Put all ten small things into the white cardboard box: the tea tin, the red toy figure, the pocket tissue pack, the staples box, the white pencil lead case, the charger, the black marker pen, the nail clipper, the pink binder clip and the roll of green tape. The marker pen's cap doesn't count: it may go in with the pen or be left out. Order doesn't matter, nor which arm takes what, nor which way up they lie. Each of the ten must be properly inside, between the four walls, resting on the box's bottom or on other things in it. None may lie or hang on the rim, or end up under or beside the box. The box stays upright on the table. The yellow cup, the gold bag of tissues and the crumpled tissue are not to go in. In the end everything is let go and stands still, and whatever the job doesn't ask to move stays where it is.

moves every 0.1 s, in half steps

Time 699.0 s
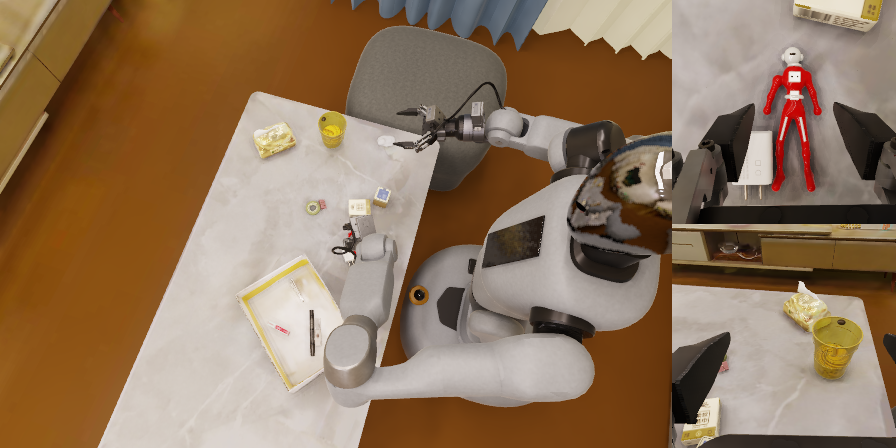C571 R541774414405527514515501599099e695740368 L518828349489590541597501525057e507708248

L499528511
L500524506
L499522504
L498522509
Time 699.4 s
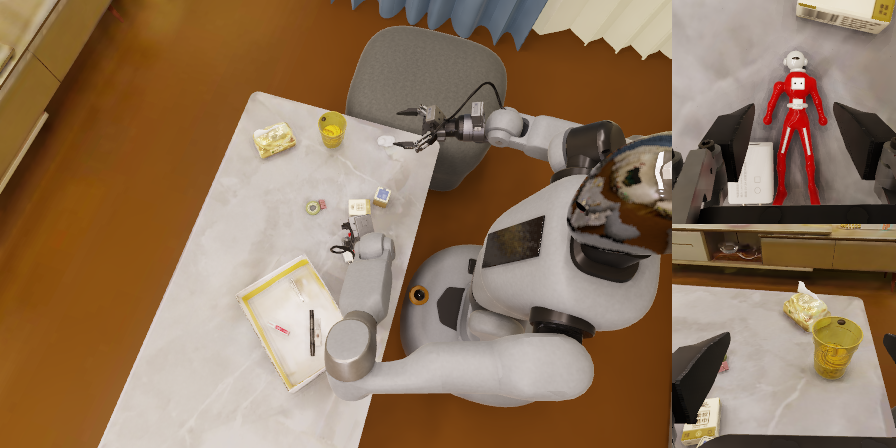C571 R541774414405527514515501599099e695740368 L517832351489590541597501526057e508710251

L502524508
L500520506
L499516504
L501516504e506522499
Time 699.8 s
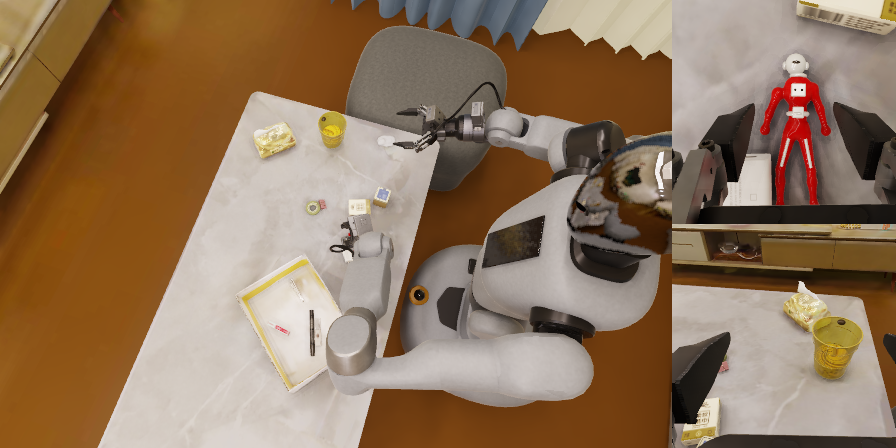C571 R541774414405527514515501599099e695740368 L517836352489590541597501526057e508713253

L501516504e506524499
L501516504
L499510502
L502506501500500498460
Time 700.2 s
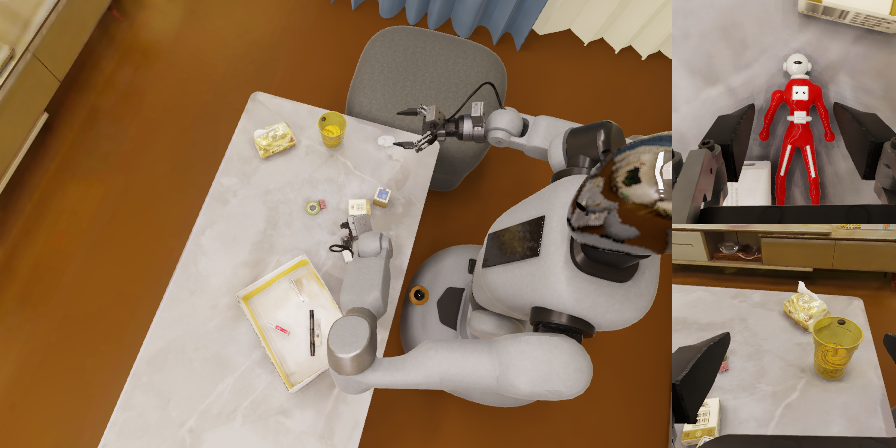C571 R541774414405527514515501599099e695740368 L517838353489590541597500526051e509716253

L504502501500500498460
L502502500500500500460
L504502499500500500463
L504502499500500500463
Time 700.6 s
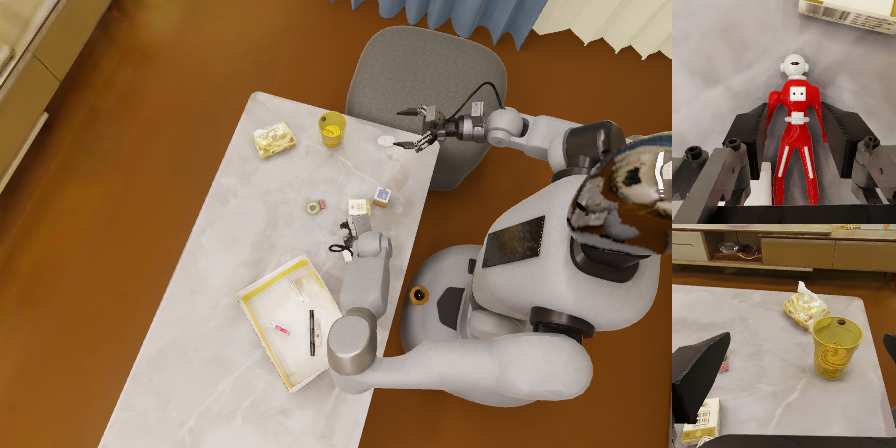C571 R541774414405527514515501599099e695740368 L517838353489590541597500526038e509716253

L504502499500500500463
L504502499
L504502499
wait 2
L501482496
L500464494
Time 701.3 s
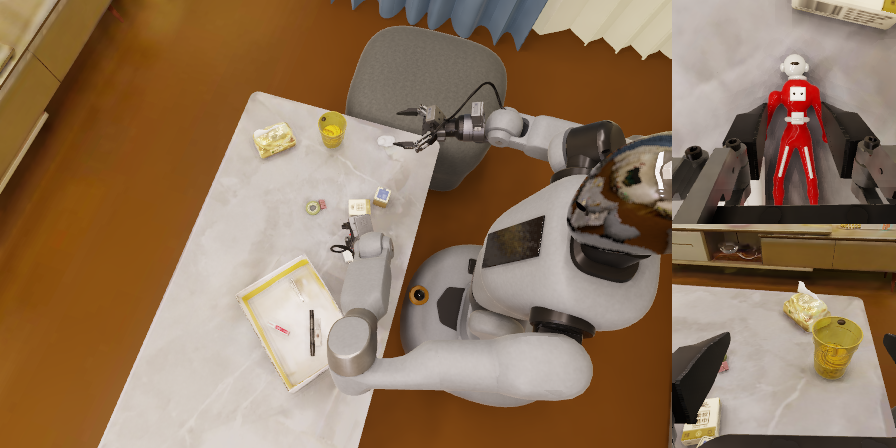C571 R541774414405527514515501599099e695740368 L518837352489591541597500526038e509715251

L487426483505496503490
L479400474509492504490
L475396457509490504490
L473402451509492504490
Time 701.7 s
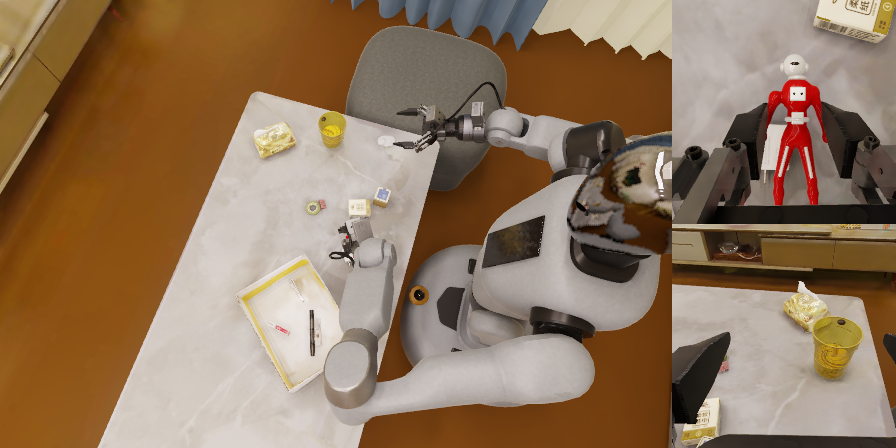C571 R541774414405527514515501599099e695740368 L514822346486589543595500531038e508707241

L473422449507494502490
L475438457505494503490
L475448457505496503490
L469450452505496503490
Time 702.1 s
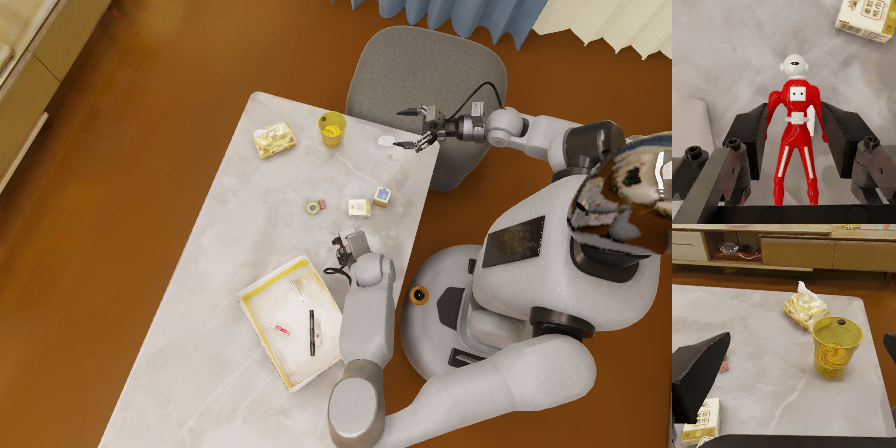C571 R541774414405527514515501599099e695740368 L509808334482587546594500535038e511697224

L466456449503494503490
L466458449502494501490
L468462446502494501490
L461464444503494503490
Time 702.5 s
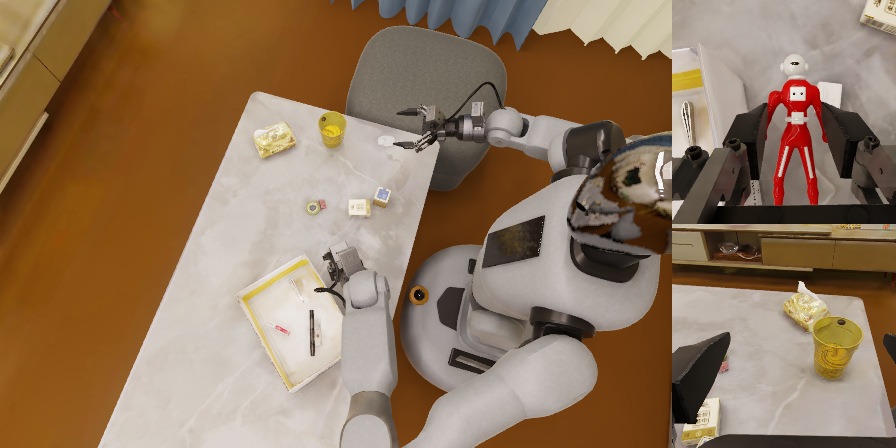C571 R541774414405527514515501599099e695740368 L502801323480586547592500539038e516691211

L465472443500496502490
L462476441500494502490
L462480439501494504490
L462486438500494502490
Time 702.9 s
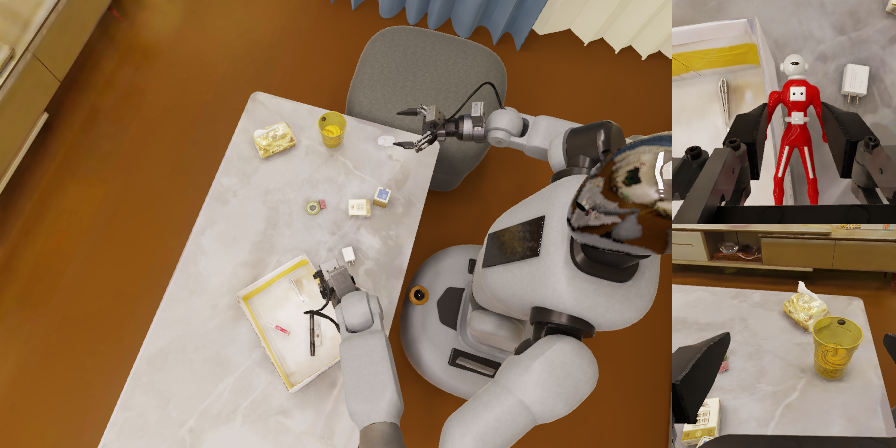C571 R541774414405527514515501599099e695740368 L497798312477585547591501542038e522688201

L463496437500494502490e531482461
L461502436499492504490e530484465
L463514435499492502490
L466520440500494502490
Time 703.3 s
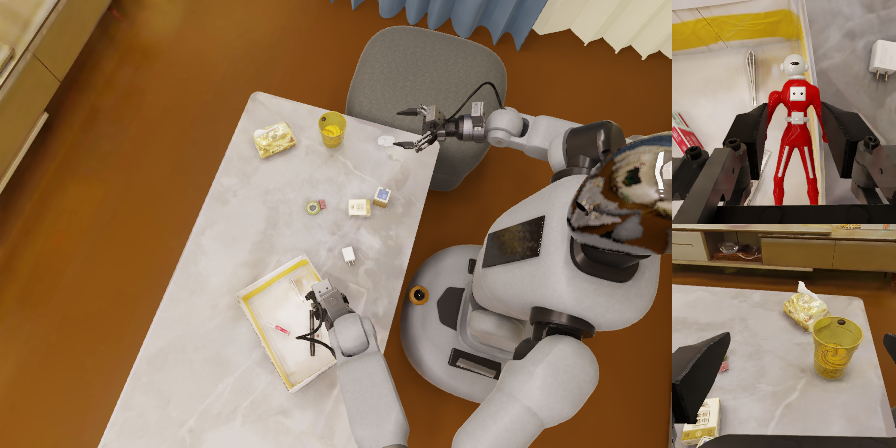C571 R541774414405527514515501599099e695740368 L491800298475585546589501546038e529687192

L468532440499492502490
L475540442496492501490
L485550448496494501490
L484554453499492502490
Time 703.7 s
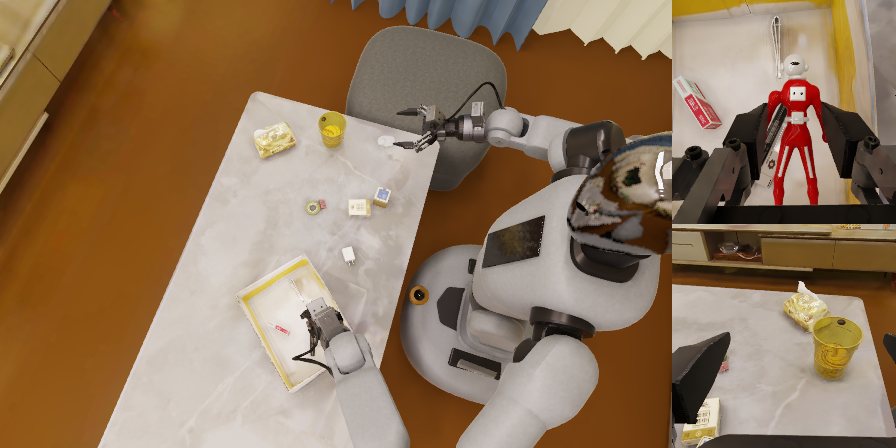C571 R541774414405527514515501599099e695740368 L488809288473586543587503550038e532689189

L491560457496492501490
L492562459496492501490
L495558470496494501490e497530503
L494550475496494501490
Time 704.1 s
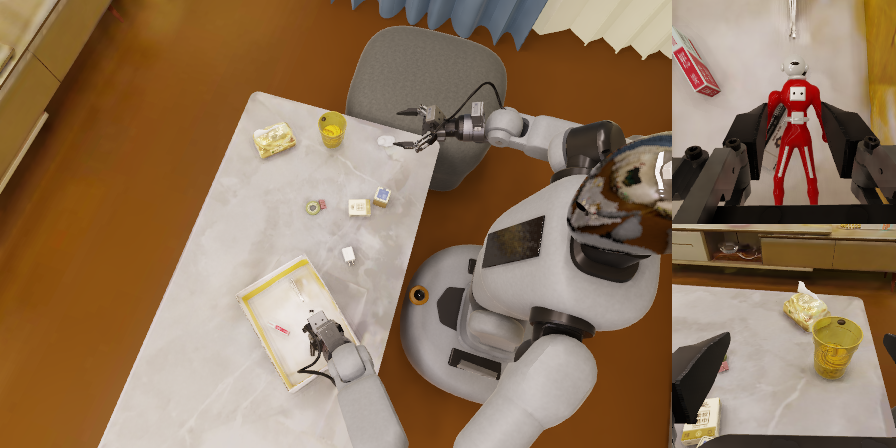C571 R541774414405527514515501599099e695740368 L488822281471587540584503554038e531694190

L492538484
L489518490
L490516494497498503490
L491518498
